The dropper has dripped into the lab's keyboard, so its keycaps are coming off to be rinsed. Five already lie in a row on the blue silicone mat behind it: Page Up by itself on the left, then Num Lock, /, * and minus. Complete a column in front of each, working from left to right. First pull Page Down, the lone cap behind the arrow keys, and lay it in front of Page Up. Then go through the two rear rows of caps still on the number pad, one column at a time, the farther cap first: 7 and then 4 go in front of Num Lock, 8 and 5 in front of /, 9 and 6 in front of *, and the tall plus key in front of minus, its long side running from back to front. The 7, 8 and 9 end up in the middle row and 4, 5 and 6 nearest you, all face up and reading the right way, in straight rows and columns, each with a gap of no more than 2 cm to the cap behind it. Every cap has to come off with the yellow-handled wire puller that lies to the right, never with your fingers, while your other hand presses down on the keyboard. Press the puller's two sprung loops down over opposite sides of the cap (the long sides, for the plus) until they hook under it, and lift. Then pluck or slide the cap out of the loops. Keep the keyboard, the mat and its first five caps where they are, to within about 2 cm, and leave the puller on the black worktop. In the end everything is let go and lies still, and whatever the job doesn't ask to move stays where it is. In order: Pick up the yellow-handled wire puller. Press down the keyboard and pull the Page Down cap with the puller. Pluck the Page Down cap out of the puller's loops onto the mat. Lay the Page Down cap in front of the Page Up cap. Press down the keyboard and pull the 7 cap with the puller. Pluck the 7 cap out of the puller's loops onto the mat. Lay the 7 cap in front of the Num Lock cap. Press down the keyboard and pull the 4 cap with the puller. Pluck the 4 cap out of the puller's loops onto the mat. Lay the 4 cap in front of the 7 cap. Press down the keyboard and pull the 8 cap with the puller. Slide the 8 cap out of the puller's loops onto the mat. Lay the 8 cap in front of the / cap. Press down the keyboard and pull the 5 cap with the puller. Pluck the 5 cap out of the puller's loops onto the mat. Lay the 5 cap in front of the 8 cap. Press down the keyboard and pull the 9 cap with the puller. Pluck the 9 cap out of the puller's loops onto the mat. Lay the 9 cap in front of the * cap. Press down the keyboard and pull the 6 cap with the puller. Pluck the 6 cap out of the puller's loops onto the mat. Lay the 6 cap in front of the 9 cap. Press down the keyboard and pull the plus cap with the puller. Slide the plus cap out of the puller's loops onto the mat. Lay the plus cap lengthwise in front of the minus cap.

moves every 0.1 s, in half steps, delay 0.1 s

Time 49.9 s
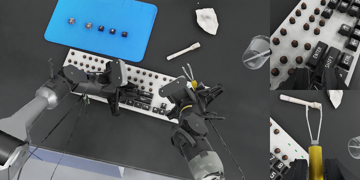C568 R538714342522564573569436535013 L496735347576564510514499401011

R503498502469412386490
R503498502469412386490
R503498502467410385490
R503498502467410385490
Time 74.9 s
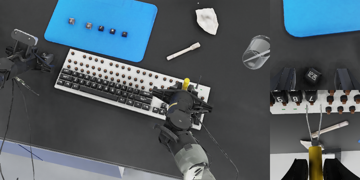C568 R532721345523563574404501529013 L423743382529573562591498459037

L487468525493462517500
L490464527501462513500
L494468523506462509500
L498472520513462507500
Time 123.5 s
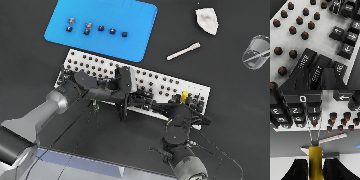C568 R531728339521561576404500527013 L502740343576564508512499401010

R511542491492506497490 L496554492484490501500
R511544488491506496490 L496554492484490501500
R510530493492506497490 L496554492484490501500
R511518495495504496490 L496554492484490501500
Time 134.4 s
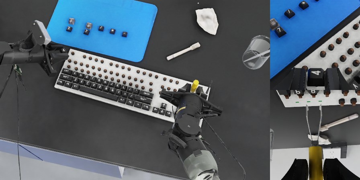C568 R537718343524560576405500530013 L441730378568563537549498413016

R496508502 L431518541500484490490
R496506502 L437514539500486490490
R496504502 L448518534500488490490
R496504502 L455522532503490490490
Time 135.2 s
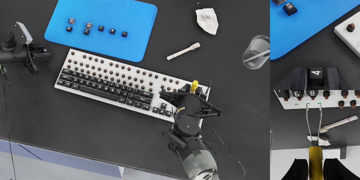C568 R537719343524560576405500530013 L425743384565565539555496416016

L502510514504490488490
L502508514504490488490
L503500512502492487490
L503494512502492487490
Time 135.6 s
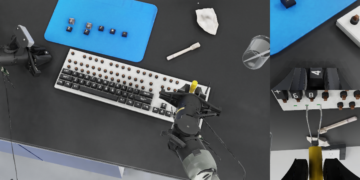C568 R537720343524561576405500530013 L425747384565565540554497416016

L503490512502490487523
L503490512501490488523
L502490511501490488517
L503490510501492488500
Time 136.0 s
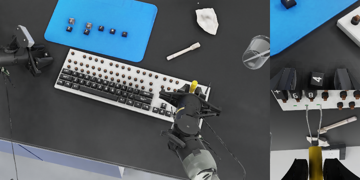C568 R537720343524561576405500530013 L425747384565564540554498416037

L503490510501492488500
L503490510501492488500
L503490510501492488500
L502472511501492488500
L502452511501492488500
L502442511501484488500
L500432510501476488500
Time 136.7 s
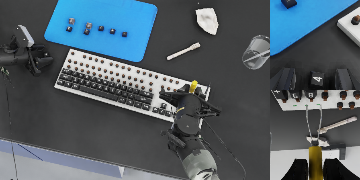C568 R537720343524561576404500530013 L425746384565565540555497417038

L499442509501462491500
L497460508500452493500
L497476508499446492500
L496482509499444492500
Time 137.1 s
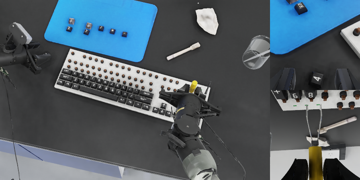C568 R537720343524561576404500530013 L424741384557566549567498426038

L493484510500444493500
L491488509499442494500
L489486509497442498500
L486486512493442500500
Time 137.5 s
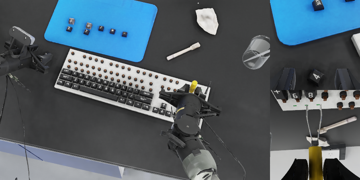C568 R537720343524561576404500530013 L423741383541568560584498445038

L487482515490444503500
L487478518488448506500
L492474519490450503500
L495468524495450504500
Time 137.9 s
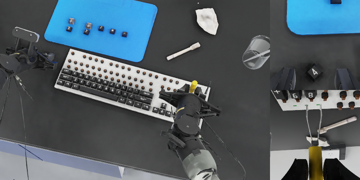C568 R537720343524561576404500530013 L423742382523577560595497468038

L499470522501450498500
L503472520507452497500
L505476516514454495500
L508478516518456496500
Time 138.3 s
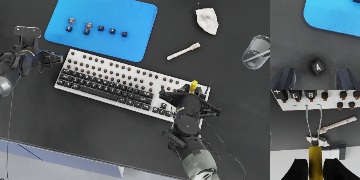C568 R537720343524561576404500530013 L423741381504582557600499494038

L509480514524460498500
L511486508526466499500
L513490507524476500500
L511488505524474500500
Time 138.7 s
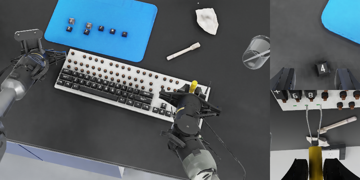C568 R537720343524561576404500530013 L422741381487578561598502519038

L509488504525470503500
L509488504518464503500
L509492504510460503500
L506496505503462502500
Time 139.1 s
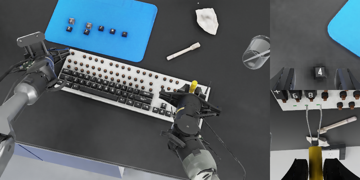C568 R537720343524561576404500530013 L423739381473571565592500538038

L504494505503464502500
L502496504502478501500
L500498503502490501500
L499498504
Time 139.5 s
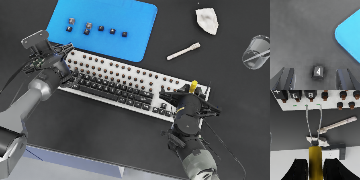C568 R537720343524561576404500530013 L424739380461570560584501554038

L500498507
L500498507
L500496507
L500496507
L500496507
L500496507
L500496507
L500496507
L501498506
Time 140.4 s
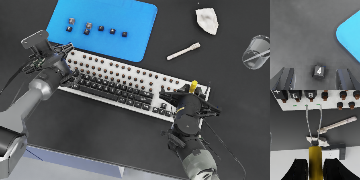C568 R537720343524561576404500530013 L424739380460570559584501555038

L499498504
L500498503
L500498503
L500498503
L500498503
L500498503
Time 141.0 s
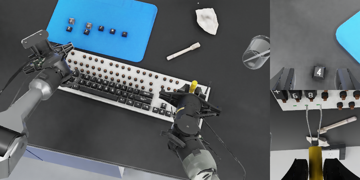C568 R537720343524561576404500530013 L424739381460570559584501555038

hold
hold
hold
hold
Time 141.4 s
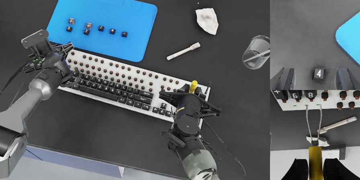C568 R537720343524561576404500530013 L424739381460569560584501555038

L500510507500506500500
L498518513498510499500
L493528520497514500500
L488534521496516502500
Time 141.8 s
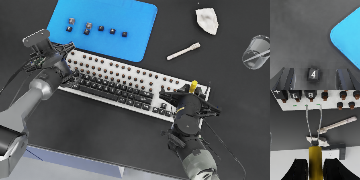C568 R537720343524561576404500530013 L425740382463569562586500551038

L485536514496512502500
L486536505497508500500
L488536499
L495536496
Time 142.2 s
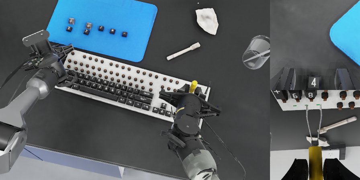C568 R537720343524561576404500530013 L423745385467570563589501546038

L495534496498498499500
L494530495
L491530491
L491528491494496501500
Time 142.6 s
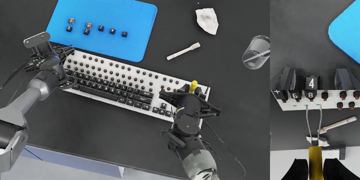C568 R537720343524561576404500530013 L423747386467569565589500545038

L491528489493498503463
L491528489493498503463
L489528487492496501478
L489528487492496501485
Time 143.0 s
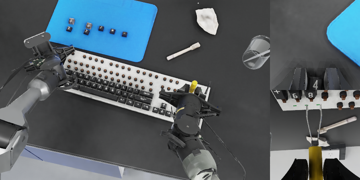C568 R537720343524561576404500530013 L424747386468568566589499545016

L489528487492496501485
L489528487492496501485
R501508498 L489512487493496500490
R502518497502500497490 L491498489493496500490
R502518497 L497480493493502500490
R502514497 L504460501494506498490
